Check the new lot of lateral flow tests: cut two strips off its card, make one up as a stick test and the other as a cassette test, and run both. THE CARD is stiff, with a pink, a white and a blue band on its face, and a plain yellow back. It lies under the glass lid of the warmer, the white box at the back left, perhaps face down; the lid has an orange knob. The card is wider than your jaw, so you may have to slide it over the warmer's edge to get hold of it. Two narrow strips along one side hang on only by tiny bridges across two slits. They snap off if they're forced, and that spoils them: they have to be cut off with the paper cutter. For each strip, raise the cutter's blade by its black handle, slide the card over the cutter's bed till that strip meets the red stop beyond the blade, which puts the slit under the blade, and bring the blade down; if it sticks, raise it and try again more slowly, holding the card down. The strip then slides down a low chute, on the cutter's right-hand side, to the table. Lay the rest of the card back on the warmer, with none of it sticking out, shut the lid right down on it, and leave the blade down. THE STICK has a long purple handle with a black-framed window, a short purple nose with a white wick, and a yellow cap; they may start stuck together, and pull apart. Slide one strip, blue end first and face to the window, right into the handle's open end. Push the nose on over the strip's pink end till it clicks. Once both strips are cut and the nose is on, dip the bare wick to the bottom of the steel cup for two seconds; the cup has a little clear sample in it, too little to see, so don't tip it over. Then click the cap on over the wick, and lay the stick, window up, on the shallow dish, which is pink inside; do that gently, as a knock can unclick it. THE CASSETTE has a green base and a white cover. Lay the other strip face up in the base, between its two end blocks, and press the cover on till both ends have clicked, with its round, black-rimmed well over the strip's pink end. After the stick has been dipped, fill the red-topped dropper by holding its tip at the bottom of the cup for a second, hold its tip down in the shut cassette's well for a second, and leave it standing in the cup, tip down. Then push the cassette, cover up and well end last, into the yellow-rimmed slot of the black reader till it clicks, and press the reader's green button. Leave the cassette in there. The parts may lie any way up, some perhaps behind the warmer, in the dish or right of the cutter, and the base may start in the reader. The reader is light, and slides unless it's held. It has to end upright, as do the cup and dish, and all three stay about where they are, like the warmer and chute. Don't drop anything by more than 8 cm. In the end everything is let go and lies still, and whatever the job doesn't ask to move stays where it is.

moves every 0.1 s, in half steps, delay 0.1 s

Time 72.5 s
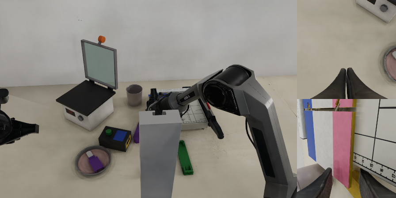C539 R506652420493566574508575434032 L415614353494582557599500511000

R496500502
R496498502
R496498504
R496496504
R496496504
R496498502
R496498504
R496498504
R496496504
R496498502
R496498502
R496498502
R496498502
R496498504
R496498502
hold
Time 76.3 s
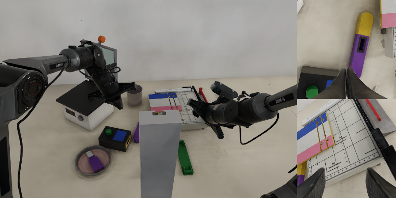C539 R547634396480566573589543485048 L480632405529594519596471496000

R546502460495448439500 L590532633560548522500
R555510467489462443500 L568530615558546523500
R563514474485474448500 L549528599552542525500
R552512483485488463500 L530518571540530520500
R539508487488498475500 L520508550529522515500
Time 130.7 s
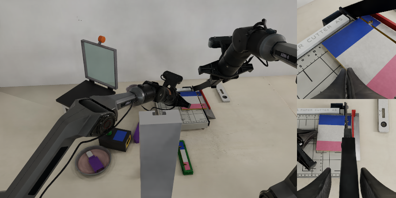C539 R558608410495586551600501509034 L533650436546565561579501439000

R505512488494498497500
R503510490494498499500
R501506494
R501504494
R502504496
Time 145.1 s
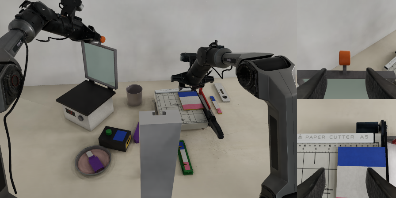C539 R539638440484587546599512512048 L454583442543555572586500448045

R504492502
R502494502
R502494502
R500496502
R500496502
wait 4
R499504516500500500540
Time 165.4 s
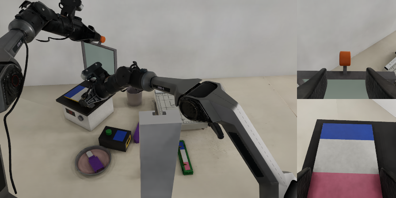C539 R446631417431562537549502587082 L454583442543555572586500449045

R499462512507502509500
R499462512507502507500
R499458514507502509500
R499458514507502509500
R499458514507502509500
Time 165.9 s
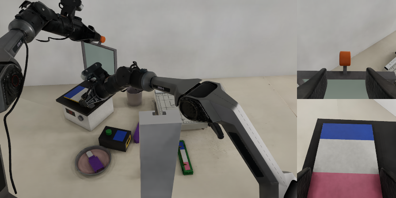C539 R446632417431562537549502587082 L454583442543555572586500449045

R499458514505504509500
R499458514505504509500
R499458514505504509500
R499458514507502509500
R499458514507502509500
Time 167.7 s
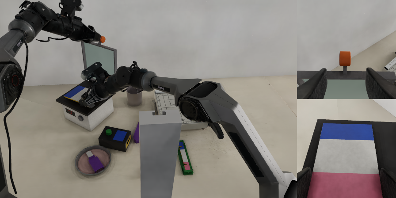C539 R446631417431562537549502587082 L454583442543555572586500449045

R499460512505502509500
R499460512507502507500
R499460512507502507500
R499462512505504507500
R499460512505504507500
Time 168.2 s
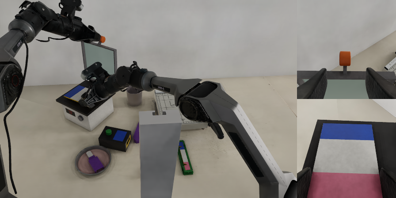C539 R446631417431562537549502587082 L454583442543555572586500449045

R499460512505502507500
R499460512507502509500
R497460510507502509500
R499462512507502509500
R499460512507502509500
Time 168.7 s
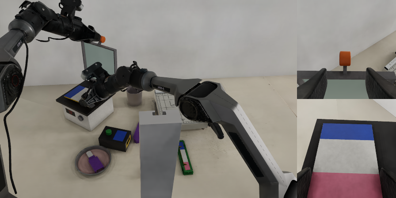C539 R446632417431562537549502587082 L454583442543555572586500449045

R499458512507502509500
R499458514507504509500
R499458514505504509500
R499458514505504509500
R499458514507504509500
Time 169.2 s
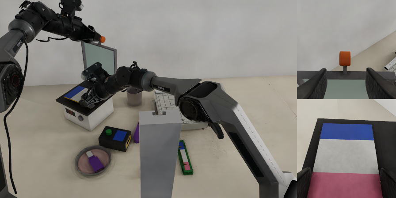C539 R446632417431562537548502587082 L454583442543555572586500449045

R499458514507502509500
R499458514507502509500
R499458514507504509500
R499458514507504509500
R499458514505504509500
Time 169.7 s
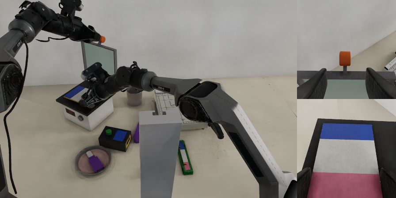C539 R446632417431562537548502587082 L454583442543555572586500449045

R499458514507504509500
R499458514507504509500
R499458514507502507500
R499458514507502507500
R499458514507504509500
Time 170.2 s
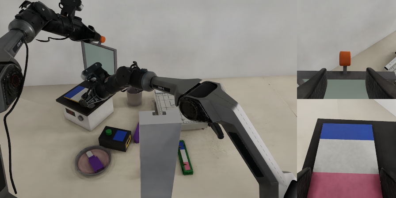C539 R446632417431562537548502587082 L454583442543555572586500449045

R499460512507504509500
R499460512505504509500
R499460514507502507500
R499458512507502507500
R499458512507502509500
R499458512505504509500
R499460512505504507500
R499458512505504509500
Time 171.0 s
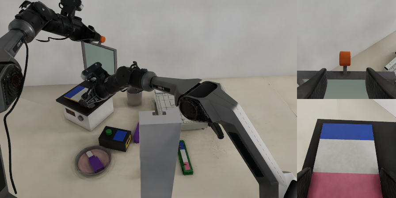C539 R446632417431562537549502587082 L454583442543555572586500449045

R499458512507502507500
R499458512507502507500
R499458512507502509500
R497458512507502509500
R499458512507502507500
R499458512507502509500
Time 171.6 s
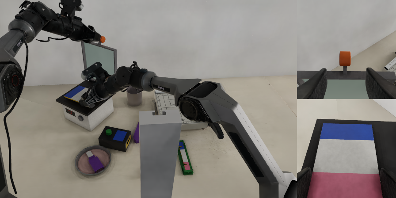C539 R446632417431562537549502587082 L454583442543555572586500449045

R499458512505502509500
R499458512507502509500
R499460512505504509500
R499460512505504507500
R499458512505504509500
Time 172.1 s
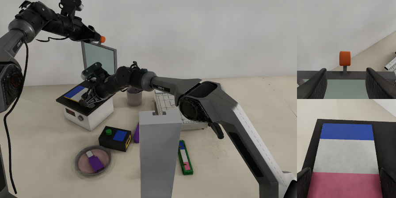C539 R446632417431562537549502587082 L454583442543555572586500449045

R499458512507502509500
R499458512507502507500
R499458512507502507500
R499458512505502509500
R499458512507502509500
R499458512507502509500
R499460512507502509500
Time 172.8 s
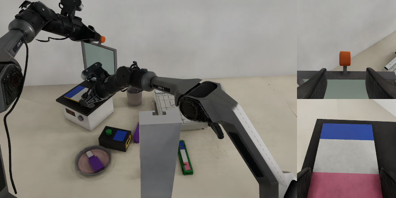C539 R446632417431562537549501587082 L454583442543555572586500449045

R499460512505504509500
R499458512505504509500
R499458514505504509500
R499458514507502507500
R501470512507504507500
R503482508507504507500
R505500509505506507500
R505504509507506509500
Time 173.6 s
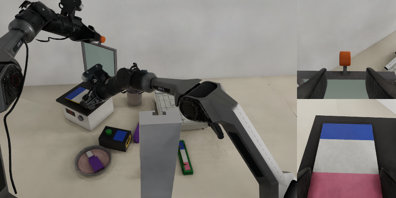C539 R447634417432562538549501587082 L454583442543555572586500449045

R503500506505506509500
R504500504503504506500
R502498504
R502498504
R504498502
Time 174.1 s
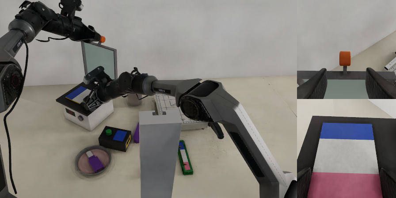C539 R447635417430559541551500586082 L454583442543555572586500449045

R504498502
R502498502
R502498502
R504498502
R504498504
R504498504
R502498502
hold
R502498502
R504498502
R504498504
R502498502
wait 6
R502498502500500500515
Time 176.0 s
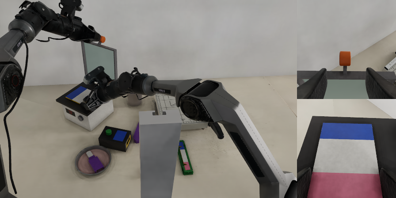C539 R447635417430559541551500586082 L454583442543555572586500449045

R502498500500500500515
R500498500500500500510
hold
hold
hold
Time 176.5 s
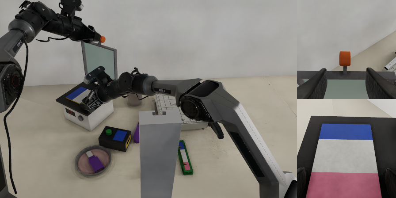C539 R447635418430559541551500586096 L454583442543555572586500449045

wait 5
R506482497
R511466493
R544444484503496490500
R574422479506492480500
R619436493511492467500
R648462507514494457500
R666496527510500457500
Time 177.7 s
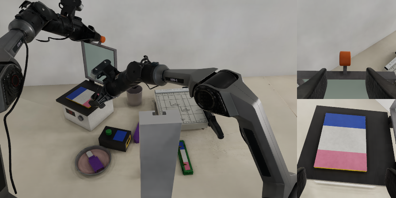C539 R464627414439569539546491588096 L454583442543555572586500449045

R669514537506506458500
R666518551503514466500
R661514559505518470500
R657512566502524478500
R654512572501528484500
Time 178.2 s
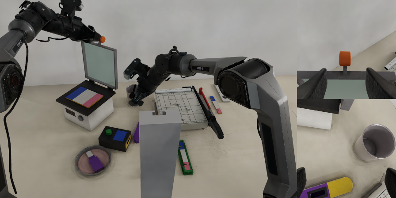C539 R495632422460581543549480584096 L454583442543555572586500449045

R652512576499534490500
R651512580501538494500
R651514580500542500500
R651518582500544504500
R649514586501548510500
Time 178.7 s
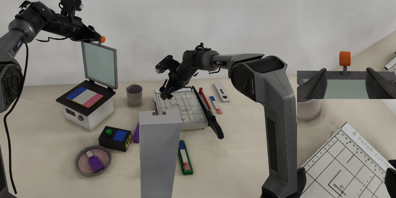C539 R526637437478585548568478570096 L454583442543555572586500449045

R649506588505550512500
R649500588507552517500
R649498586510554521500
R651494582512556525500
R654492578514556527500
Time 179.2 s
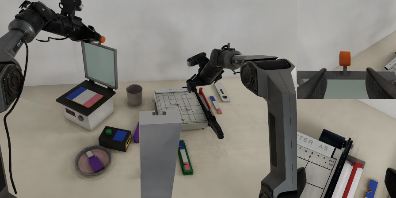C539 R558642452490584553590485541096 L454583442543555572586500449045

R638486571516552526500
R623482561516546524500
R586480546514534517500
R557478535513524513500
R528478523509512509500
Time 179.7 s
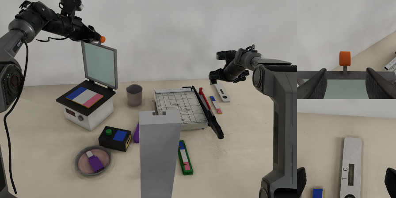C539 R584644462496581559600498510096 L454583442543555572586500449045

R511480517510506505500
R503480514508502503500
R503482512508502501500
R503482512508502501500
R503482512506502501500
R503482512506502501500
R503482512506500501500
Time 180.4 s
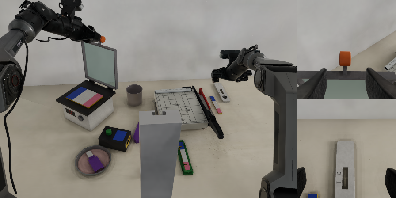C539 R586643463496580560600500506096 L454583442543555572586500449045

R503484510506500499500
R503484508506500499500
R501484508
R503486508
R501484508
R503484508
R503486508
R503486508
R503486508
R503484508
R503486508
R501486508
R501486508
R501486508
R501486508
R501486508
R501486508
R501486508 L503506506
R501488506 L509512515
R501488506 L517524534
R502490504 L524534548
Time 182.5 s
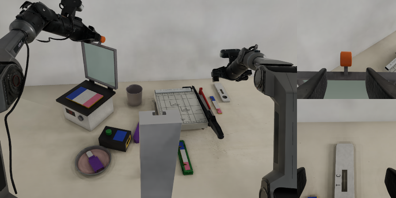C539 R586643464497579562600500505096 L454584444543555572586500449045

R500490504 L528536549
R500490504 L528534543
R500490504 L521522532
R500492502 L514512521
R500492502 L509504511
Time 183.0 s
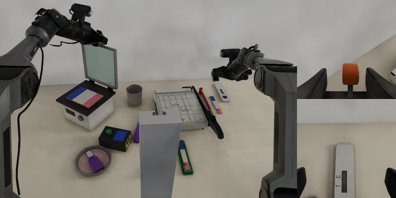C539 R586642464497578562600500505096 L458591452543555572586500449045

R500492502 L506500505
R500494502 L506500503
R500494502 L504500502
R500492502 L506500503
R500492502 L506500503
R500492502 L506500501
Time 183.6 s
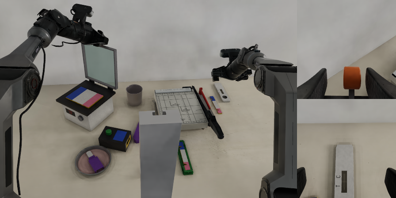C539 R586642464497578562600500505096 L458592453543555572586500449045

R500492502 L506500501
R500492502 L504500500
R500494502 L504500500
R500494502 L504500500
R500494502 L504500500
R500494502 L506500501
R500494502 L504500500
R500496500 L504500500
R500496500
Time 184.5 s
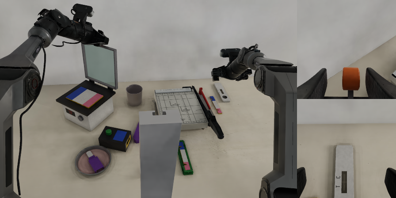C539 R586642465497578562600500505096 L458592453543555572586500449045

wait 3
L502500500502500500495
L500500500502500500495
L500500500500500500490
L500502498498502500490
L500502498498502500490
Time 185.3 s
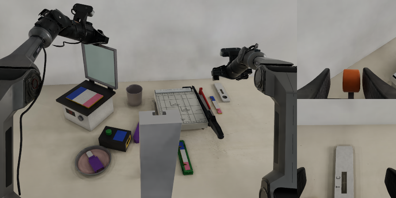C539 R586641465497578563600500505096 L459591454542554573586501449035

L500502496498502500490
L501504494498502500490
L498504496498502500490
L498504496498502500490
L496504496498500500491
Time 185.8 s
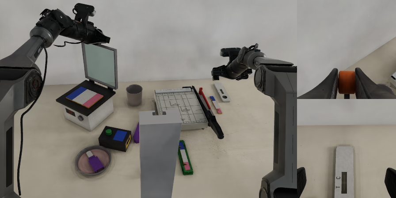C539 R586641465497578563600500505096 L460591454543554572586501448018

L496504496498500500491
L496504498498500500495
L494504497498500500495
L494504497498500500495
L496504496498500500505
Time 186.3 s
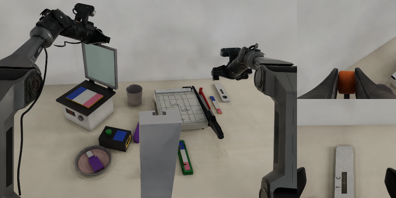C539 R586641465497578563600500505096 L460591454543554572586501448018

L496504496
L494504497
L494504497
L496504498
L496504496
L494504495
L494504497
L494504497
L496504496
L496504496
L496504498
L494504497
L494504497
L494504497
L496504496
L496504496
L496504498
L496504498
L496504496
L496504496
L496504498
L496504498
L496504498
L486502479496500502500
L474500459492500503500
L449504419485500509500
L432512387479502512500
L422532368475502514500
L420550364473502514500
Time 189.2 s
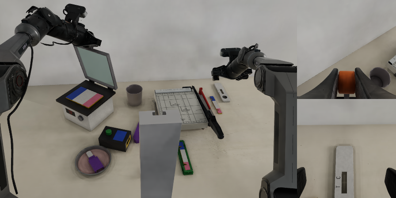C539 R586641465497578563600500505096 L452590441540560569586501449018

L424574369473502514500
L429592375473502514500
L438612388473502514500
L445626401473502514500
L455632420475500512500
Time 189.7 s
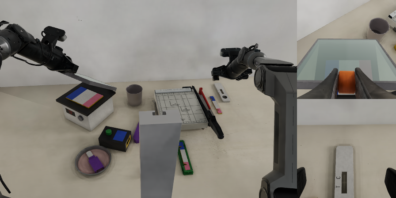C539 R586641465497578563600500505096 L437605417533575558586501449018

L464634434477500512500
L478606458483500509500
L488578473488500505500
L494556481490502503500
L497544486492502501500
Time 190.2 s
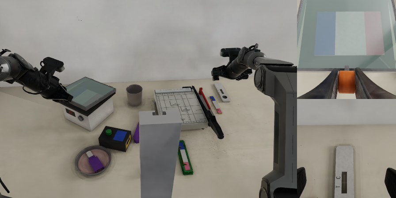C539 R586641465497578563600500505096 L430627407527584548586501449018

L499534488494502501500
L501528488
L501518490
L501512490
L501510490
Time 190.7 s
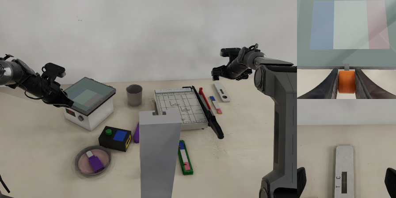C539 R586641465497578563600500505096 L430630406527584547586501449018

L501510490
L501510490
L501510490
L501510490
L501510490
L501508492
L503508492
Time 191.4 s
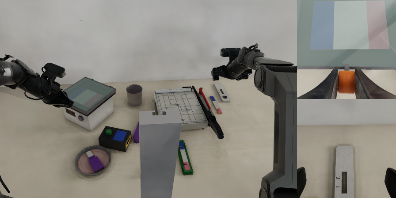C539 R586641465497578563600500505096 L430630406527584547586501449018

L503508492
L503510490
L501510492
L501510492
L501510492
L501508492
L501508492
L503508492
L503508492
L503508492
L501508492
L501508492
L501508492
L501508492
L501508492
L503508492496500500528
L503508492496500500528
L500502496498500500517
L499494506
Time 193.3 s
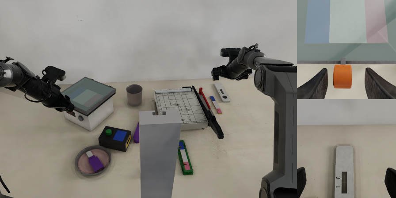C539 R586641465497578563600500505096 L430633404527585545586500448044

L499492508
L501490508
L501490508
L499490508
L499490508
L499490508
L501490508
L496476500
L491462491
L484436478
L477412468
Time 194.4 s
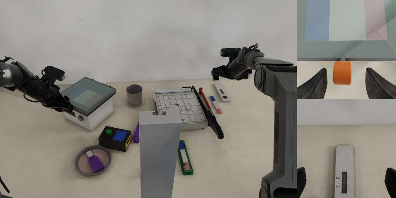C539 R586641465497578563600500505096 L429631403526586544586500448045

L475424447504486498500
L474444429506474499500
L469462395506456499500
L461468372508444499500
L454464361510434499500
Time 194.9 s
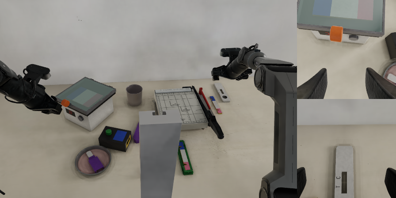C539 R586641465497578563600500505096 L425622386521586547592499461045

L453462359512432501500
L455464373512438501500
L460468388512446501500
L473476419508462499500
L483482442504474498500
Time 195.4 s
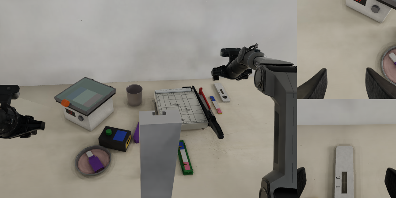C539 R586641465497578563600500505096 L416616356497583556600501504045

L491486471504486498500
L495488488502492500500
L498488498
L498488502
L500488504
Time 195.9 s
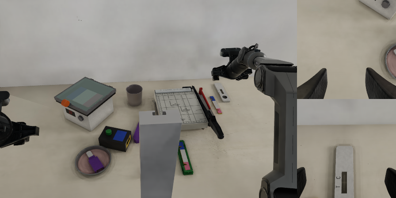C539 R586641465497578563600500505096 L415616352494583555599500511045

L500486504
L500486504
L500486504
L500486504
L500486504
L500486504
L500488504
L500492504
L500494504
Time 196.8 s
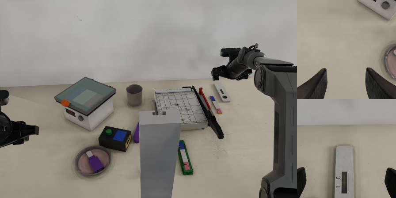C539 R586641465497578563600500505096 L415615352494583556599500511045

L500494504
L500494504
L500494504
L500494504
L500494502
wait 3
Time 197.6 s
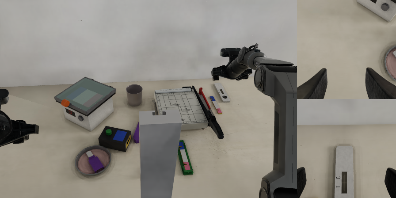C539 R586641465497578563600500505096 L415615353493582556599500511045

hold
R498514498500500500495
R499530494500500500495
R497554492500500500490
R495572491500500500490
R494572495500500500490
R494568497498500500490
